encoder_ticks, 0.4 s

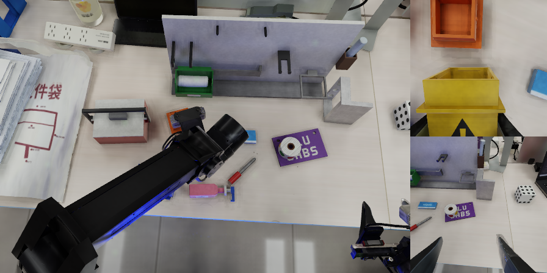R joints -1 25 34 -36 -6 -4, 234 -295 207, 86 7 -50, 9 -100 0, 67. L joints -45 122 93 -49 -19 -63, 361 38 29, 32 12 -94, 37 -93 0, 52. Camera 162 13 759, 31 1 -95, 5 -100 1
2039,2337,2435,1638,1982,2003,67,1540,3441,3104,1490,1830,1330,52

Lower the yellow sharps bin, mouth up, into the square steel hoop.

2037,2352,2445,1634,1969,1964,68,1540,3438,3111,1482,1830,1330,40
